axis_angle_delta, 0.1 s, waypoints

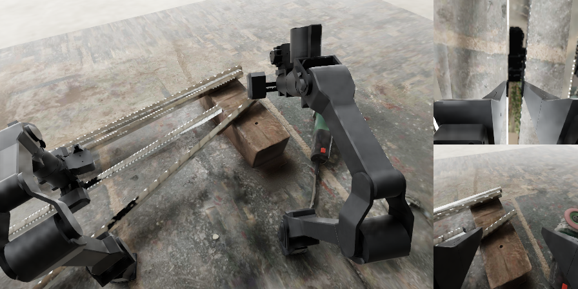R 352 -229 282, 77 -1 -64, 0 -100 1, 86. L 201 334 100, 5 -9 -99, -89 -45 0, 18. Camera -118 3 709, 56 -9 -82, -14 -99 1

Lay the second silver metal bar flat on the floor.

right position: 0.0 0.0 0.0
left position: -2.6 4.6 -3.2; rotation: -0.01 0.02 1.00 1.7; gripper: 0.0
